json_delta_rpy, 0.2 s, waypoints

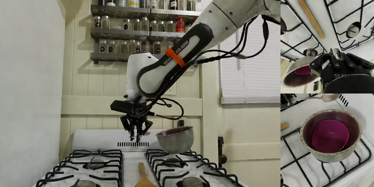R 680 106 94, 33 -18 -93, 82 53 20, 22. Camera 47 529 209, 81 -58 9, -58 -82 0

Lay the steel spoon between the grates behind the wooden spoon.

{"arm": {"position": {"x": 8.7, "y": 4.7, "z": -26.9}, "rotation": {"roll": -3.1, "pitch": 5.3, "yaw": 13.4}, "grip": 0.00}}
